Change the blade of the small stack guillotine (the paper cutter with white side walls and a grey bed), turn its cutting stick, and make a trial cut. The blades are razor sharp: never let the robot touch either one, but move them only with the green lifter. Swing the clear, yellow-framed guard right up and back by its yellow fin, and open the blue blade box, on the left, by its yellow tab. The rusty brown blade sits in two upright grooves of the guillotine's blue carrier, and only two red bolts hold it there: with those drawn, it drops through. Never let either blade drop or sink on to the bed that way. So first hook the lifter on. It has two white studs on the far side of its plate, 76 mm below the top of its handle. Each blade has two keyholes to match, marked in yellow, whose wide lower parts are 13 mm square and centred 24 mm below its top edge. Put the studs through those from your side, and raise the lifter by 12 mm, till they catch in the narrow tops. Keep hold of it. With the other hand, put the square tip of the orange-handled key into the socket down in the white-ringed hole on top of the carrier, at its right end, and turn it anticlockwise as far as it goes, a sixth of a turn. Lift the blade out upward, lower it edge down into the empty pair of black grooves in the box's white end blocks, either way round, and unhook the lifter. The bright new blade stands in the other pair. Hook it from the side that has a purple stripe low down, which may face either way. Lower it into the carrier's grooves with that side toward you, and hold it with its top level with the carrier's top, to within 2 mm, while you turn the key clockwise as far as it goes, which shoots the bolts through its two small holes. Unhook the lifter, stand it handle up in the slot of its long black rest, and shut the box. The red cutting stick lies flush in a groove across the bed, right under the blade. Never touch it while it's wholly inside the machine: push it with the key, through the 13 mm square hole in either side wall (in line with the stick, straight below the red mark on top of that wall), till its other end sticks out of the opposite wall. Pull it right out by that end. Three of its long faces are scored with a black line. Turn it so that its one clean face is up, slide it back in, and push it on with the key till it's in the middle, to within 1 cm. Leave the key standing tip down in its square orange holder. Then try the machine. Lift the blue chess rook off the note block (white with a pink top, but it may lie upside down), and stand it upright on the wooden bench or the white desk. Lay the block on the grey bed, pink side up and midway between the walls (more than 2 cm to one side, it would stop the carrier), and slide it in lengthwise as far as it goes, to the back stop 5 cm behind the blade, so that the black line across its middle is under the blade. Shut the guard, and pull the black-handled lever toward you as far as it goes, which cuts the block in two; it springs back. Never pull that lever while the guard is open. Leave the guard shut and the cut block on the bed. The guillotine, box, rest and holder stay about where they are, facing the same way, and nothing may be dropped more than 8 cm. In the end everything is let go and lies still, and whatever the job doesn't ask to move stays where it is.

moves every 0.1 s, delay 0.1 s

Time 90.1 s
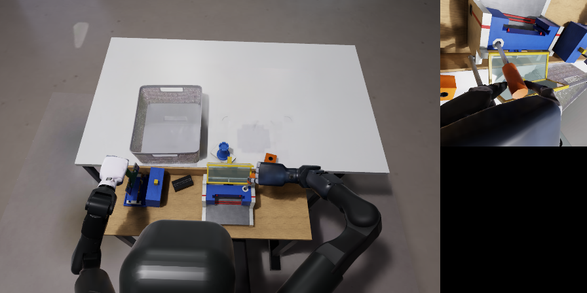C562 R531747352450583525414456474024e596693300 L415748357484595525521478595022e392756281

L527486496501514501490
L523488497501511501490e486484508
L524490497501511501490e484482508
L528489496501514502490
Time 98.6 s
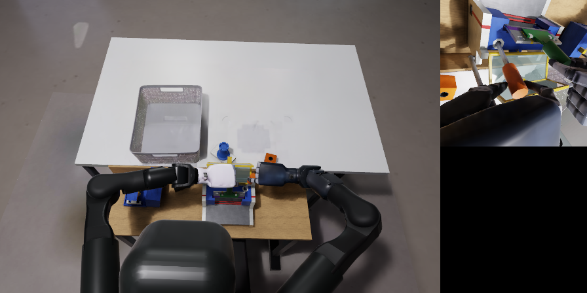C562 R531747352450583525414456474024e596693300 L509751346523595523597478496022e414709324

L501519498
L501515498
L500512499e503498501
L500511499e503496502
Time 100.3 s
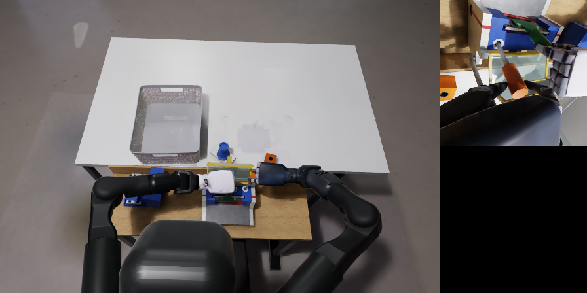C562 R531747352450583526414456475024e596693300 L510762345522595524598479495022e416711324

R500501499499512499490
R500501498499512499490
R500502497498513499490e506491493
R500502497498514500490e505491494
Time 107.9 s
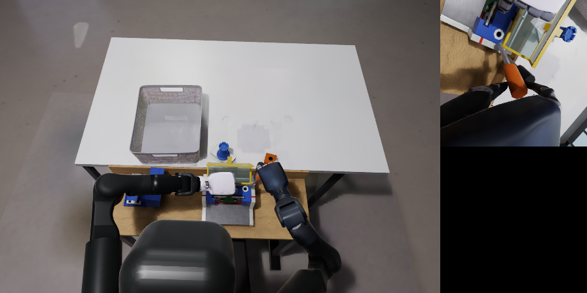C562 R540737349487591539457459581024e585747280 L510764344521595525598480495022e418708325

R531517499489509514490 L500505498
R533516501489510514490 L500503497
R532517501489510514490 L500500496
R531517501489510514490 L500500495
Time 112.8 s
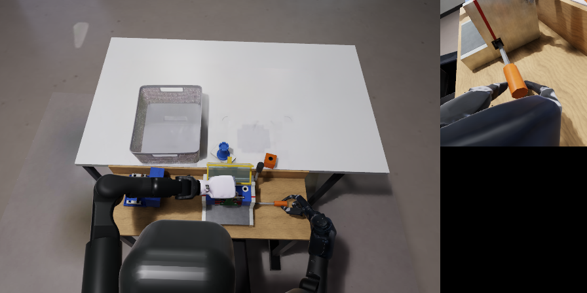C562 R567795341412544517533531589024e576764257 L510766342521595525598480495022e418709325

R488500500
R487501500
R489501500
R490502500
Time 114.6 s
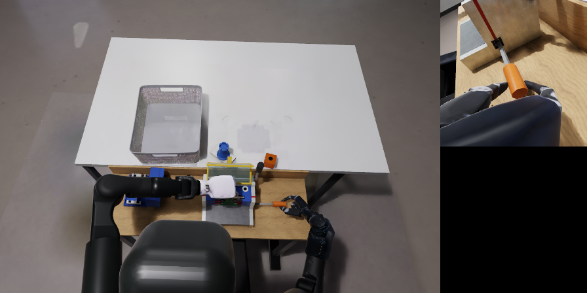C562 R565795341411544517532532589024e573765257 L510766342521595525598480495022e418709325

R502499502
R498498501
R495498500
R498499500
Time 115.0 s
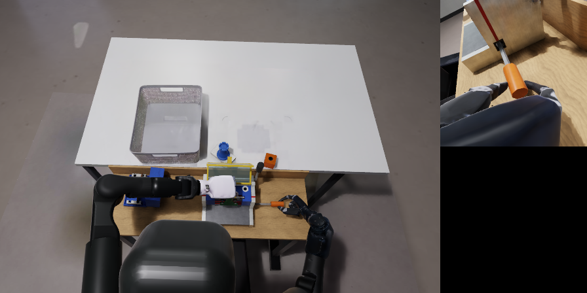C562 R564795341410541515530532590024e573765258 L510766342521595525598480495022e418709325

hold
hold
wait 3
R492500500 L499486497
R482500500 L498471494501500501490
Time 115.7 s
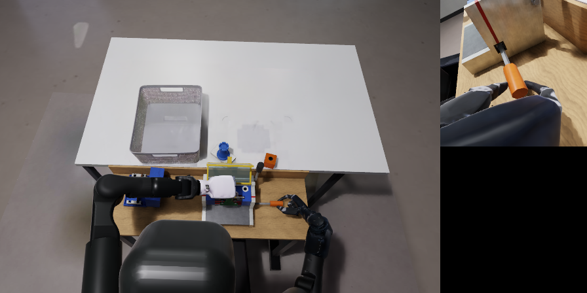C562 R563795341410541515530532590024e572765258 L510766341520595525598480495022e418708325

R481500500 L499471496
R480501499 L493468502
R480501499 L485469505500498500490
R480501500500500499490e479508500 L483472507
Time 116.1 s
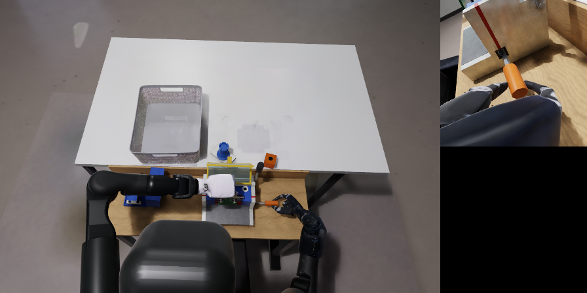C562 R556795342410542515530532590024e569767257 L508756340519595525598481496022e414702325

R482501500e477508501 L477479510502496500490
R480501500 L469488511502495500490
R479501500 L463491513501494500490e468497488
R484500500 L462494515500494500490e468499486
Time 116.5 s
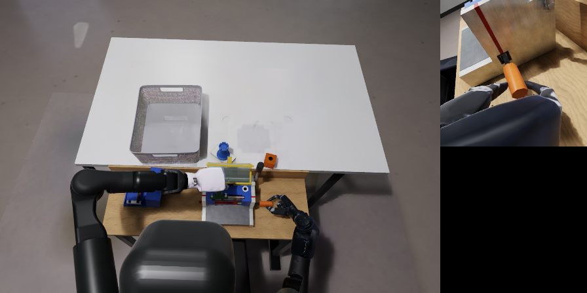C562 R551796341411544515531532590024e562770258 L499749343518594528598482500022e406696323

R486500500 L462495514500494500490
R488500500 L463497514501494500490
R492499500 L464498515502493500490
R496499500 L464501515501493500490
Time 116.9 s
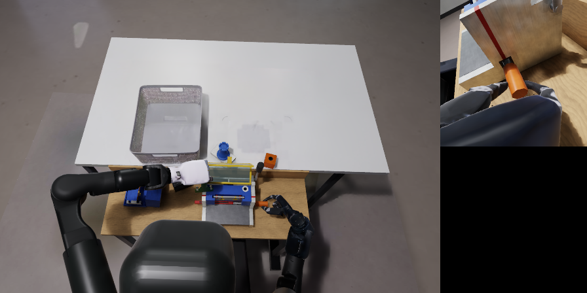C562 R547796341411543515531532590024e557771258 L485747349515594530598482508022e395695318

R498499501e489502504 L464503515501493500490
R510499501e497500505 L466510517501492500490
R518498502 L468516519501491501490
R525498501 L470520518501492501490
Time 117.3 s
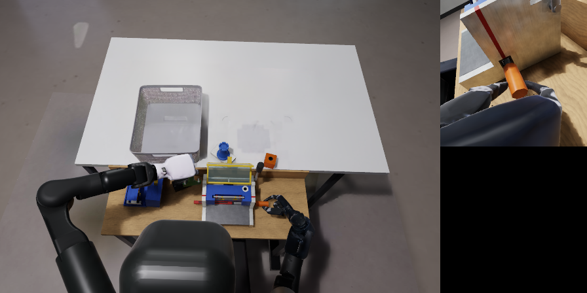C562 R548796341411543515530532590024e556771259 L473748356512594533597481516022e387695314

R531497501 L475524518501492500490e492519493
R533497501 L479529518501491500490
R533497501 L483532516500491500490
R535498501 L488534514500492500490
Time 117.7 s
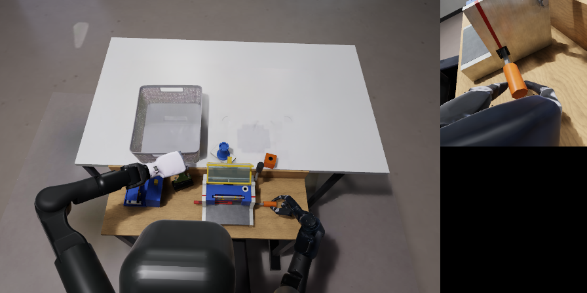C562 R557796341410542515530532590024e562769260 L462758363507593536595482527022e384701311

R537497501 L493537512500494500490
R532497501 L496531508499496500490
R532490504502499496490 L498526503
R533483506503498494490e533483503 L500523501
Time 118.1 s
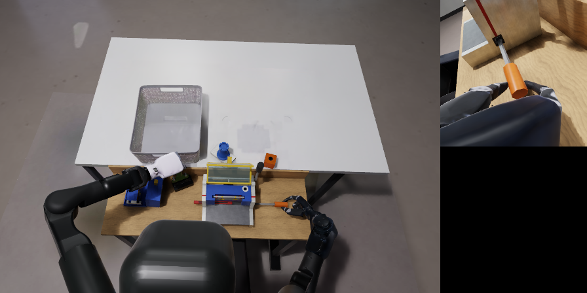C562 R570795341411543514530532590024e571765262 L459771368504593536592483535022e386710311

R527471511505496489490e533482503 L501518500
R522464513506495483490 L502514499e503514498
R514470511506496487490 L502509499e501511498
R507469512506495488490 L502504499
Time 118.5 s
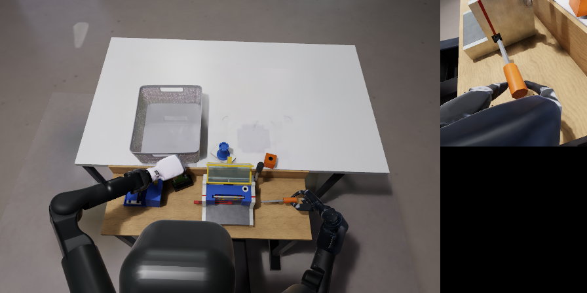C562 R576786344416553513528523593024e579761263 L459775368504593537592482534022e388713311

R505468512506494486490 L501502499
R504473510505495490490e518486505
R501471513506495489490e518484507
R502468515507494484490
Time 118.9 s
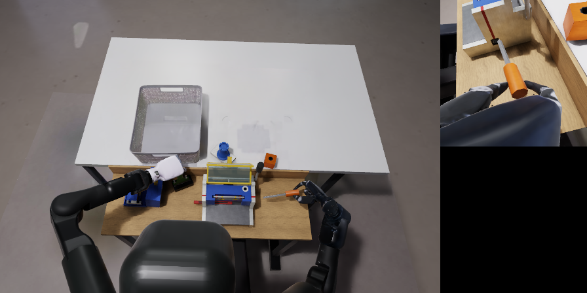C562 R576777348424564510524514596024e583757266 L459776368504593537592482535022e388714311

R499463518509493482490
R494460520510492482490
R492461519509492483490
R492461519509492483490
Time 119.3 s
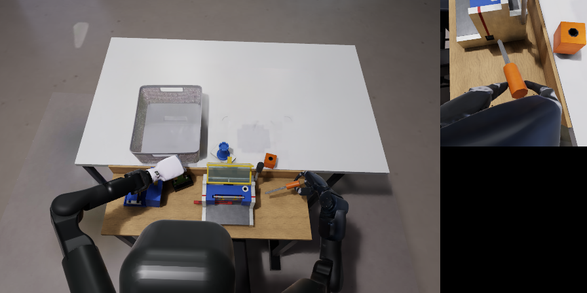C562 R574766353440579509516500599024e587751270 L459776368504593537592482535022e388715311

R493461519509493483490
R492461519509493483490
R491461519509492483490
R490461520510492483490
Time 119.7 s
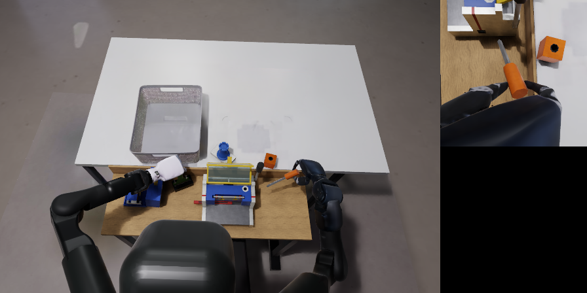C562 R571754360458590512504489599024e589745278 L459776368504593537592482535022e388715311

R489465521510492483490
R487470521509492484490
R485475521509492484490
R484477522509492484490
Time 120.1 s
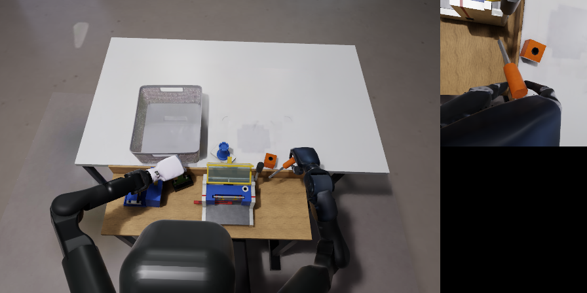C562 R567745367479596518490480597024e589739286 L459776368504593537592482535022e388715311

R482478522509492484490
R482479523509492484490
R481480523509492484490
R480481522509492484490
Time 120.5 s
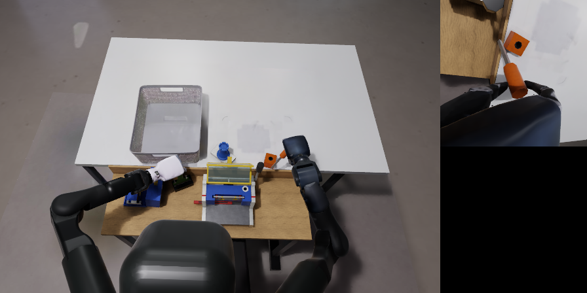C562 R562738375501596526474475593024e587734293 L459776368504593537592482535022e388715311

R480484521508492485490
R482488519507492487490
R487492514505495492490
R493500507503498497490
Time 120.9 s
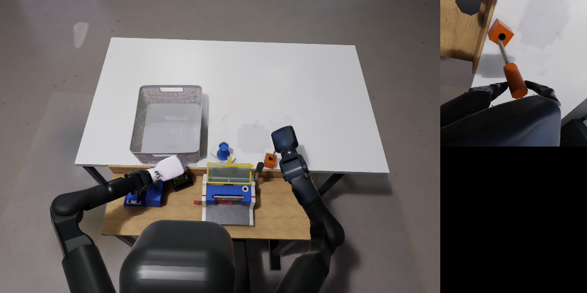C562 R556734382517592536460473588024e584730299 L459776368504593537592482535022e388715311

R497507503
R499511501e502502497
R500511500e502502497
R502507500
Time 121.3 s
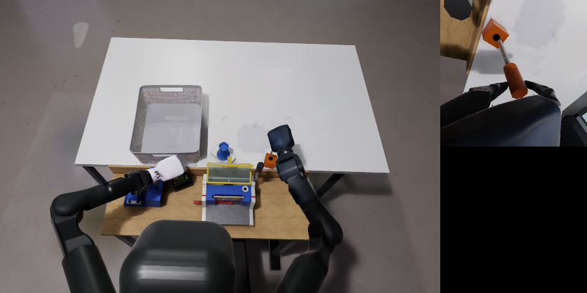C562 R554736384518591538458472586024e583731299 L459776368504593537592482535022e388715311

R501506500
R501508500
R501508500
R501505500
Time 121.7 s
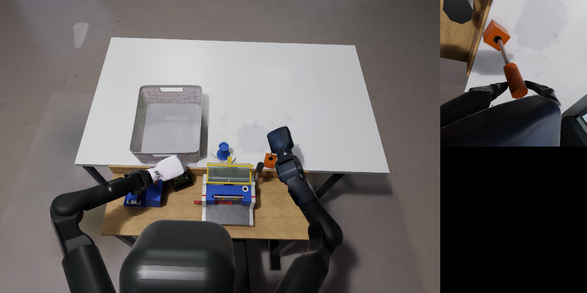C562 R554738384518591538458472586024e583732298 L459776368504593537592482535022e388715311

R500502500
hold
hold
R500502500500500499490 L501501501
R500504499 L502502502
